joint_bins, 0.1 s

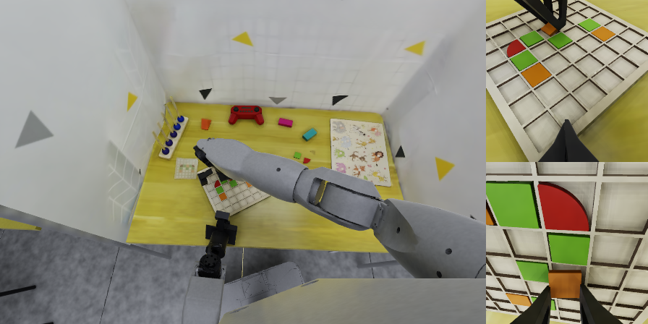R joints -33 -7 59 54 64 -33 86, 537 -27 26, -11 -30 -95, 98 13 -15, 24. L joints -23 10 -20 -91 -4 6 7, 390 37 23, 75 -43 -51, -50 -87 -1, 0. Torso joints -139. Base. Head -17 64. Camera 178 37 886, 42 -13 -90, -31 -95 -1

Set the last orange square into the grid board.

128 128 128 128 128 128 128 64 128 128 128 128 128 128 128 0 128 128 128 128 128 128
